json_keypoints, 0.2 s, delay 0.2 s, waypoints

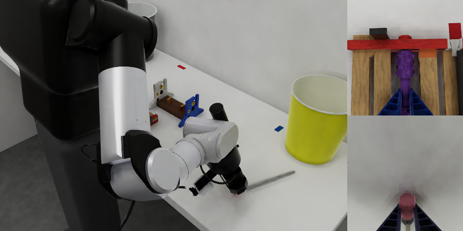R 231 -399 16, 29 -12 -95, 38 93 0, 18. L 222 88 25, -1 -50 -87, -100 2 0, 13. Camera -364 -746 822, 54 56 -62, 72 -70 -1
{"right": {"points": [196.9, -385.0, 130.0, 224.4, -416.5, 16.0, 238.5, -381.7, 15.9]}, "left": {"points": [222.9, 148.4, 128.7, 205.3, 88.7, 24.8, 237.9, 88.0, 24.8]}}

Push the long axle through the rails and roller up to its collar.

{"right": {"points": [196.8, -385.2, 140.0, 227.0, -410.2, 25.9, 236.0, -388.0, 26.0]}, "left": {"points": [222.8, 148.4, 128.7, 211.5, 88.8, 24.7, 231.5, 88.3, 24.7]}}
